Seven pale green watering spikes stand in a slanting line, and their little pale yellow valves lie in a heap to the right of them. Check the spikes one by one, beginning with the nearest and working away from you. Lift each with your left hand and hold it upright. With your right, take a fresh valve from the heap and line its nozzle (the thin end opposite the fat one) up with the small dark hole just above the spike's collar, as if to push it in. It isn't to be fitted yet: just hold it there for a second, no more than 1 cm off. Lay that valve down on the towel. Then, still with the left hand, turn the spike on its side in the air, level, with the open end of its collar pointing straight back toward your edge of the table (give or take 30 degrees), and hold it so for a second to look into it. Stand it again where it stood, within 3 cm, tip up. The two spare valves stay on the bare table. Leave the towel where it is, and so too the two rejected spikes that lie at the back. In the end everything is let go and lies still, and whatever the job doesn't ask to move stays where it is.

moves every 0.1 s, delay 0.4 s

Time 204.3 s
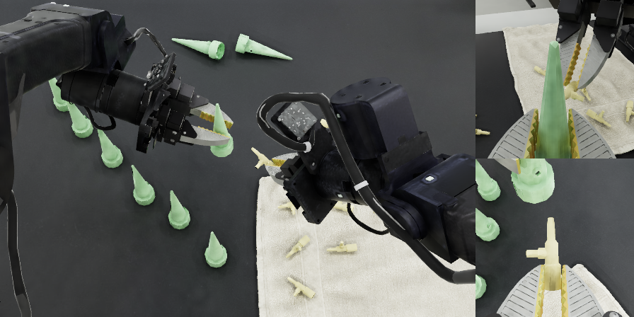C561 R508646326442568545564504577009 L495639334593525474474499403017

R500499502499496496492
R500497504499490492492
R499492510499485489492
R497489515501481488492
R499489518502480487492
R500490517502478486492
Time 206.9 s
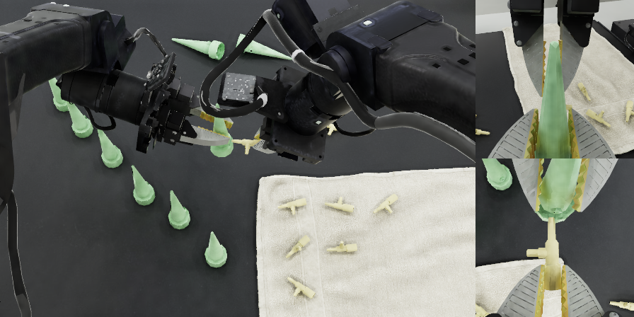C561 R504643332457589513515493599009 L495639334593525474474499403017

hold
hold
hold
hold
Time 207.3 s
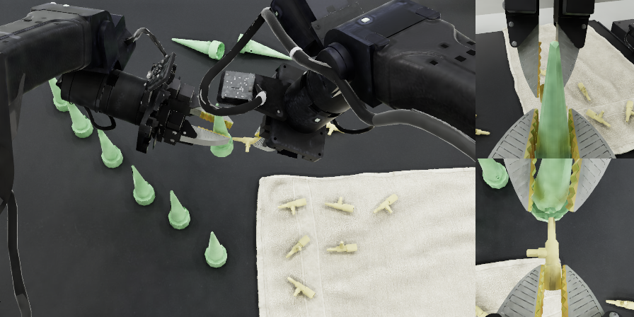C561 R504643333458590513516493599009 L495639334593525474474499403017

hold
hold
hold
hold
hold
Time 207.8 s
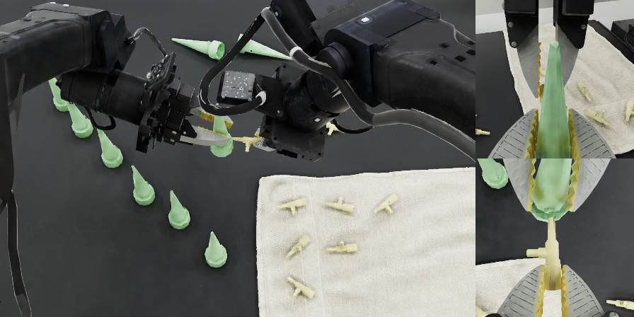C561 R504643333458590514516492599009 L495639334593525474474499404017

hold
hold
R505500499
R510500498
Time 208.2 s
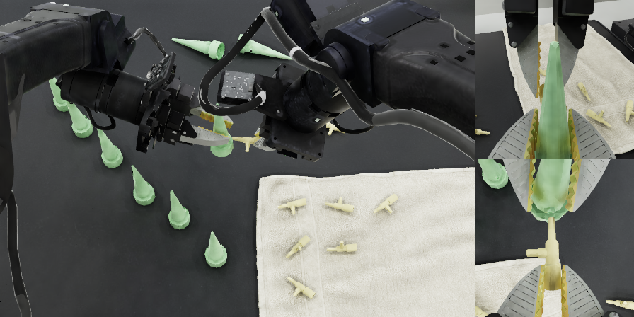C561 R504643333458590514516492599009 L495639334593525474474499404017

R521503493
R533506488500501499492
R540510480499500499492
R539509476499499499492
R538511474
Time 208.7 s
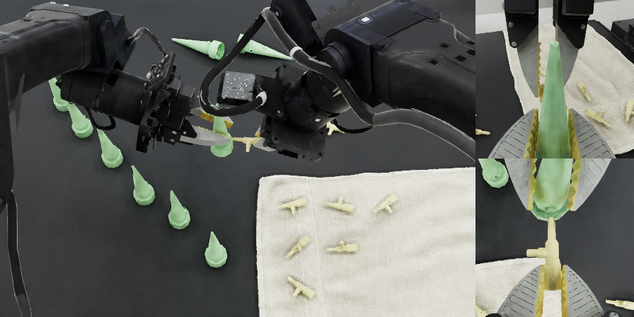C561 R504643333458590513515492599009 L495639334593525474474499404017

R536513474499498500492
R536514473498498500492
R535514473498498500492
R535515473498498500492
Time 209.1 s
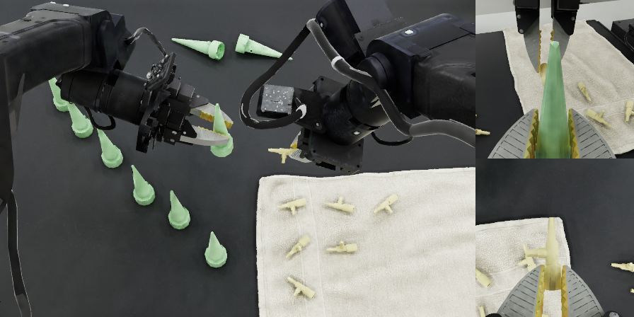C561 R517647330461591513517493598009 L495639334593525474474499404017

R534515472498497501492
R534515472498497502492
R533515472498497502492
R533515473498497503492
